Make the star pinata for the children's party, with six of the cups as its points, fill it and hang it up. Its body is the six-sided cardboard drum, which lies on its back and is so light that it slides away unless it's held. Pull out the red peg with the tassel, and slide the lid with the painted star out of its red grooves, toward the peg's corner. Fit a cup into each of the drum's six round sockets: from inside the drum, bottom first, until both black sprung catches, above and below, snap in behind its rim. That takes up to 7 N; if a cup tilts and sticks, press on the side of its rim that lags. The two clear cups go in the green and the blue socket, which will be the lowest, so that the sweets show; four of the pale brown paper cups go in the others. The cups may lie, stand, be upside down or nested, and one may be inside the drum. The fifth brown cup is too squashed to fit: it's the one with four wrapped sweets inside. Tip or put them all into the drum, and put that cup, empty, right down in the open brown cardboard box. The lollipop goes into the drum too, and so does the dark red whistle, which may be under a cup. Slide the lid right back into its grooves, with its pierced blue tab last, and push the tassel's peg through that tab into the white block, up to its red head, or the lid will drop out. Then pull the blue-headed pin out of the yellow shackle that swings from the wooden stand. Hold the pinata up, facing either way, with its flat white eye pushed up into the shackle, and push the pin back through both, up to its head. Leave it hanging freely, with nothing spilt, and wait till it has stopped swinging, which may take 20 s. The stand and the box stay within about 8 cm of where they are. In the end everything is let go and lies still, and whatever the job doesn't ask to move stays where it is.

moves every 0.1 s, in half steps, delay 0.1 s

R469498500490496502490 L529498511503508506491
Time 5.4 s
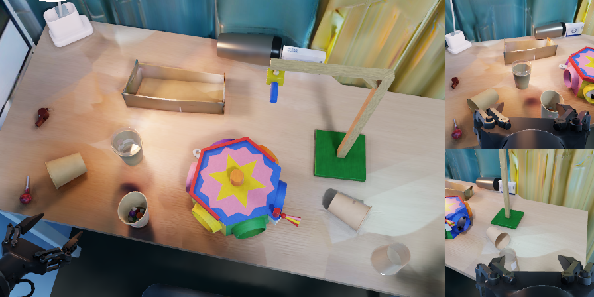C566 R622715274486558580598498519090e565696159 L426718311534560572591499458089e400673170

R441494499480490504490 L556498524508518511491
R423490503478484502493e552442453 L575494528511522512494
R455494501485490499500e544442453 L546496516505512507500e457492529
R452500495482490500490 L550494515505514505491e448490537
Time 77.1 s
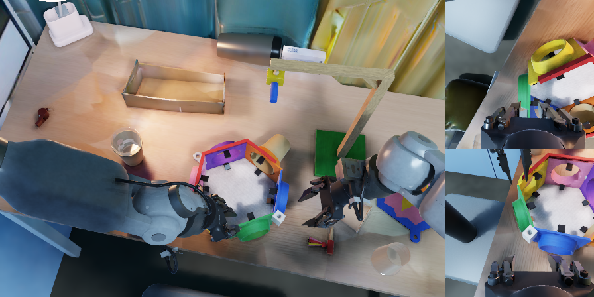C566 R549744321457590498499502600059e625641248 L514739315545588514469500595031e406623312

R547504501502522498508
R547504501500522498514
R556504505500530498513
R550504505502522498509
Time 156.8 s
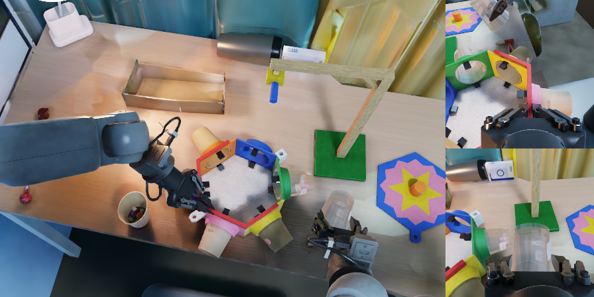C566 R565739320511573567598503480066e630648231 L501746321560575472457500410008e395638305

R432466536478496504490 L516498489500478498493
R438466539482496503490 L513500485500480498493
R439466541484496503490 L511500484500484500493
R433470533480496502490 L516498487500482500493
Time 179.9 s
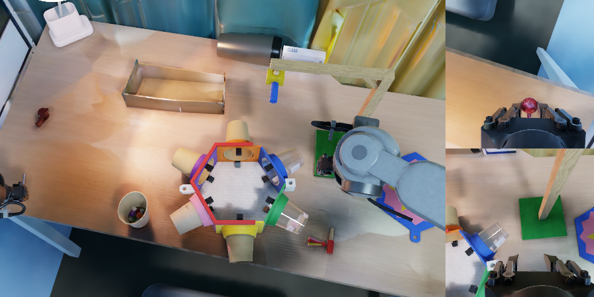C566 R566731340506595531598500480045e621627258 L384761339496597525401499490027e360629261

L582482513500516498490
L551488508500510498490
L554488508500510498490
L563486508500510500490
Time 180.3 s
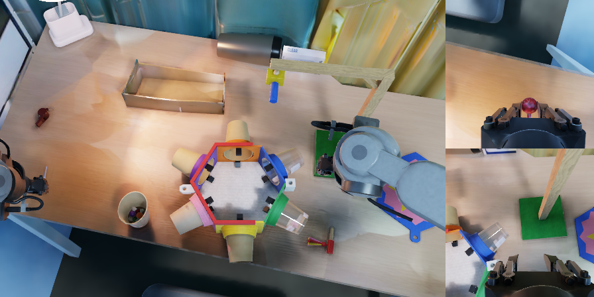C566 R566731340506595531598500480045e621627258 L397758341500597524400500499027e361629264

L582484511500514498490
L553488510502510498490
L551486508502510498490
L563486508500512500490
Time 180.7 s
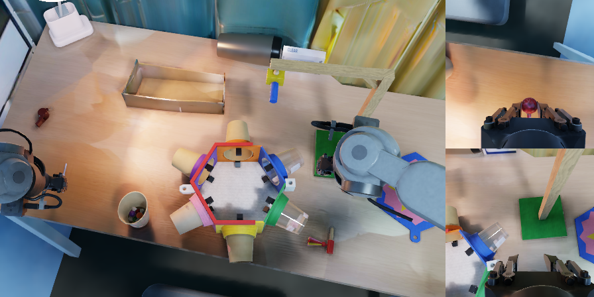C566 R566731340506595531598500480045e621627258 L408756342502597524400500506027e364628270

L582482511500514498490
L554486508500510498490
L550486507500510500490
L562484506502512500490
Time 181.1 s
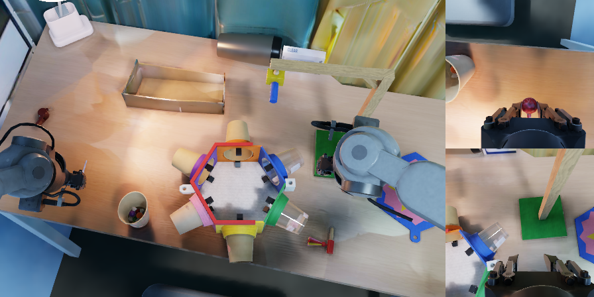C566 R566731340506595531598500480045e621627258 L420754344504597523401501514027e367627276

L581480507502516498490
L550488505500510500490e520484531
L550486505502510500490e523484532
L560484505502512500490
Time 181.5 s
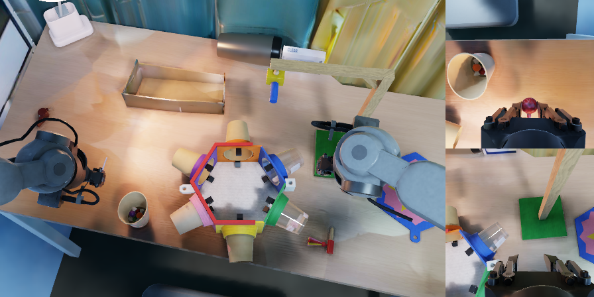C566 R566731340506595531598500480045e621627258 L432752345506597523403501522027e371626283

L576480503502514498490
L550484505502508498490
L548484505502508500490
L562480504502512500490
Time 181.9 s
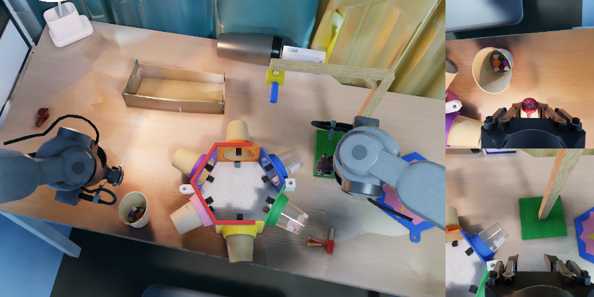C566 R566731340506595531598500480045e621627258 L443749345508597523404501529027e376624289

L580476505504516497490
L549484503502510500490
L549484501502508500490
L562482502502512500490
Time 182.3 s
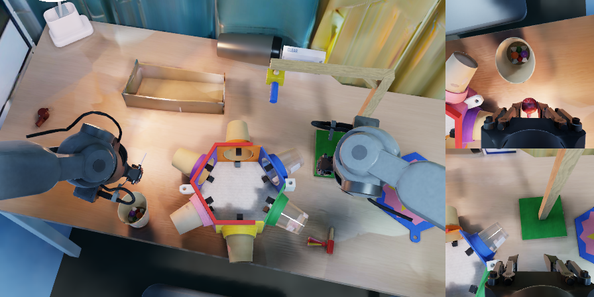C566 R566731340506595531598500480045e621627258 L455746346510597523407501537027e382623295

L578478501502516500490e546484538
L549486501502508500490e532486526
L545486503502508500490
L557486499502512500490
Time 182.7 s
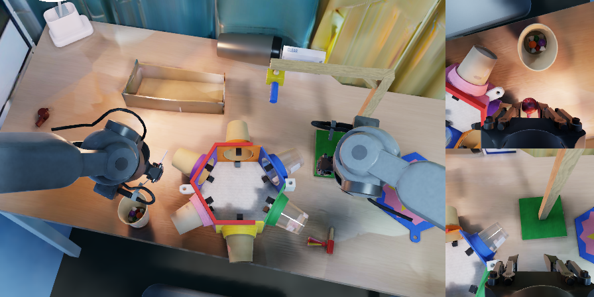C566 R566731340506595531598500480045e621627258 L467743346512597523410501544027e389621301

L574478502504514499490
L547486501502508500490
L549490499500508500490
L558490497500510502490
